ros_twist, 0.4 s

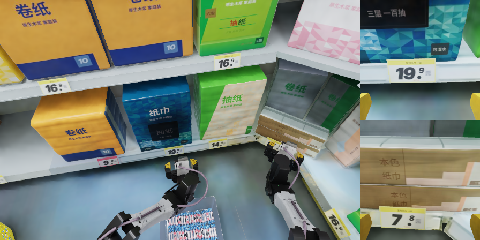R 532 -401 113, 86 -48 -16, -48 -88 3, 93. L 468 71 61, 95 23 -21, 23 -97 -2, 94. Camera 1 -20 936, 64 10 -76, 8 -99 -6

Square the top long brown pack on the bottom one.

right_twist: {linear: {x: -0.002, y: 0.002, z: -0.002}, angular: {x: 0.00, y: 0.00, z: 0.00}}
right_gripper: {position: 0.094}
left_twist: {linear: {x: 0.000, y: 0.000, z: 0.000}, angular: {x: 0.00, y: 0.00, z: 0.00}}
left_gripper: {position: 0.094}
